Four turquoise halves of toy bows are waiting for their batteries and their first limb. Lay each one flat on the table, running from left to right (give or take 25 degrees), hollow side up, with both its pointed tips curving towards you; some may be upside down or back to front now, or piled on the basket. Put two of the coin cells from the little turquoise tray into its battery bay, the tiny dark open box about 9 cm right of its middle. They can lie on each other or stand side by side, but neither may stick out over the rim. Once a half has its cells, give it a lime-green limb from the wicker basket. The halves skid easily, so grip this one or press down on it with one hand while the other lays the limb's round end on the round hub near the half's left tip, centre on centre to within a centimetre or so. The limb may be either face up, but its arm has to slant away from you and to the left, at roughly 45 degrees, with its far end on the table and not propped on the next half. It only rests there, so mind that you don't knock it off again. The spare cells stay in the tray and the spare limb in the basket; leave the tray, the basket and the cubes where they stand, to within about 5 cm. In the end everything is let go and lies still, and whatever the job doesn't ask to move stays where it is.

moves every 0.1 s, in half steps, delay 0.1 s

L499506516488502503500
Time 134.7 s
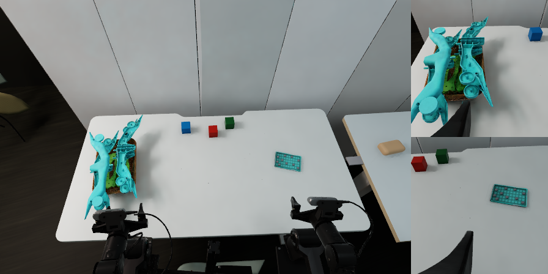C556 R589707322498553585600504499100 L430699313488547587599505511100

L498514532476506507500
L500522548464510508500
L499522558459512510500
L499522564459514512500
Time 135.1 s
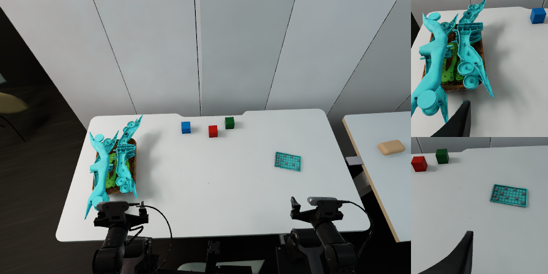C556 R589707322498553585600504499100 L430702317489561579599509508100

L499526566459514512500
L496522576468512508460
L494518586474510503460
L494510582482508499466
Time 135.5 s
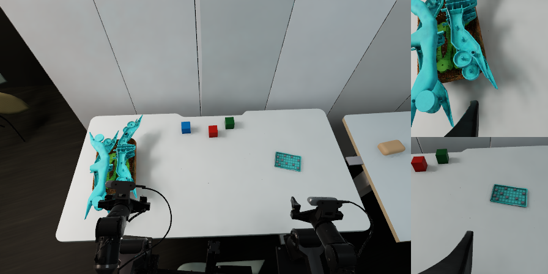C556 R589707322498553585600504499100 L428708327489577562599516499076

L494504584490504496486
L488500588496500494495
L483500595500498492500
L489498572502498494500
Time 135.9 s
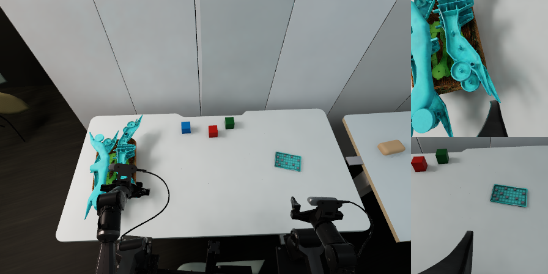C556 R589707322498553585600504499100 L427710339491583555599514495053

L483502569502496494500
L472510573500494492500
L466514584500492492500
L475508565502496494500
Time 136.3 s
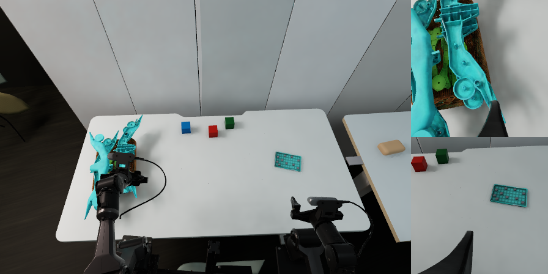C556 R589707322498553585600504499100 L423711350493584553599510498052

L471512563504494494500
L465518564504492494500
L454526576502490494500
L465518558504492496500
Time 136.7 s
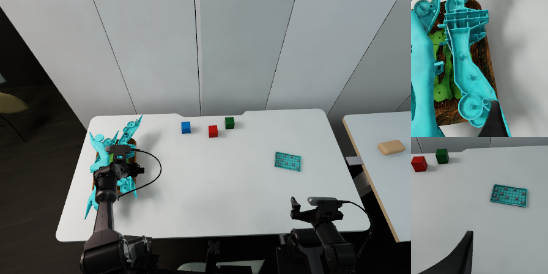C556 R589707322498553585600504499100 L418715360494585552600507501052

L461522554504492496500
L455528554504492496500
L447536562502490494500
L460526548502492496500
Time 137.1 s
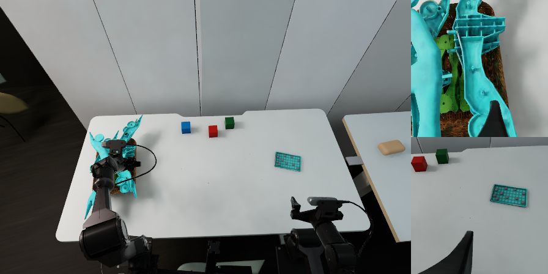C556 R589707322498553585600504499100 L412721368493586551600504506052

L462524542504492498500
L462522536504492498500
L460524536504492498500
L466520532502492498500
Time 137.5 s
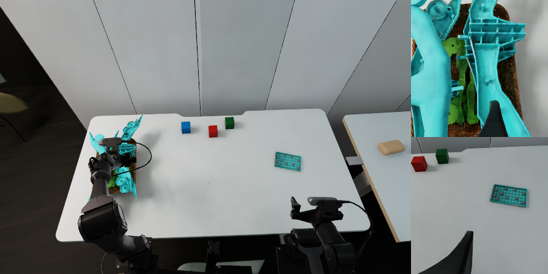C556 R589707322498553585600504499100 L406726373493586550600503509052

L473516529502494498500
L479510521
L483508519
L483508517504496500500
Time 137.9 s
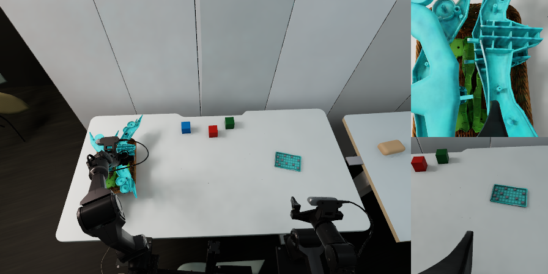C556 R589707322498553585600504499100 L402729376493586550599502512052

L483508519504494500500
L483508519504494500500
L483508519504494498500
L483506515
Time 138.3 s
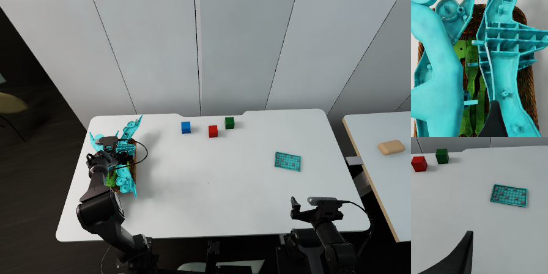C556 R589707322498553585600504499100 L400730378492586550599502513052

L487502513
L491500512
L496498510
L496500508
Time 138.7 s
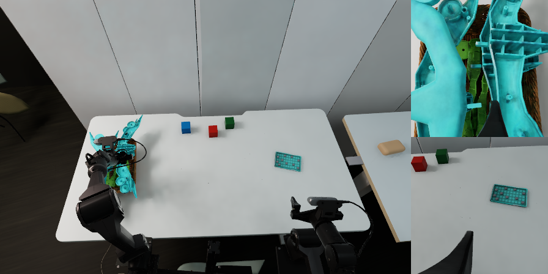C556 R589707322498553585600504499100 L399731378492586550599501514052

L496498508
L496498508
L496500508
L498500506
hold
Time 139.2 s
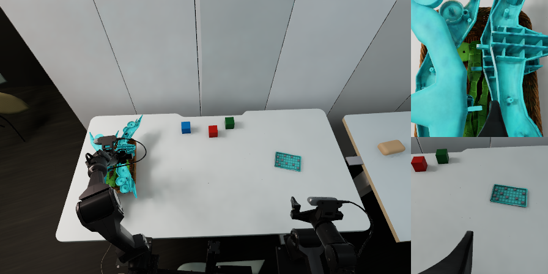C556 R589707322498553585600504499100 L399731379492586551599501515052

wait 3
L500506500
L498512500
L496516500
L496520498
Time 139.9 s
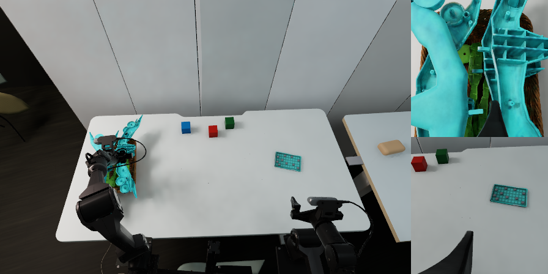C556 R589707322498553585600504499100 L398731380491585552599501515052

L498522496
L498526494
L498526494
L500524494496498500500
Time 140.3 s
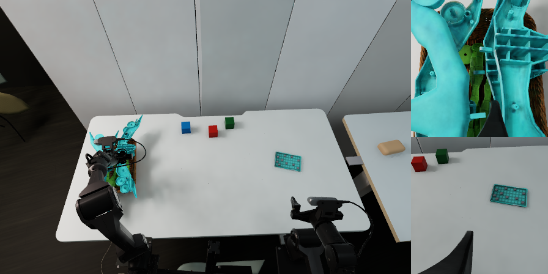C556 R589707322498553585600504499100 L397734381491585552599501515052

L500524496
L500524496
L500526496
L502526498
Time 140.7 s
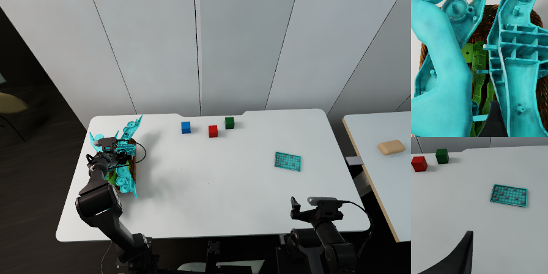C556 R589707322498553585600504499100 L396737381490585552599501517052

L502524502
L504520502
L504520502
L504518504
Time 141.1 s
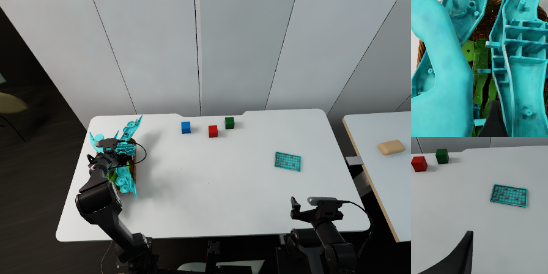C556 R589707322498553585600504499100 L396740381490586551599501517052

L506516506
L506516506
L506516508
L506514508
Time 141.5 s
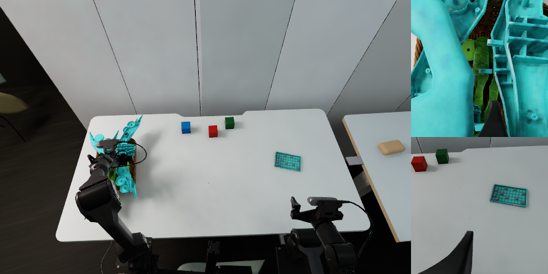C556 R589707322498553585600504499100 L395742382490586550598501518052

L508508506
L508502504
L508500504
L508500502
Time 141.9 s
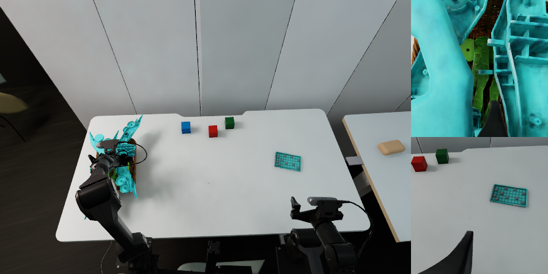C556 R589707322498553585600504499100 L395744383490586550598501517052

L508500502
L506500502
hold
hold
hold
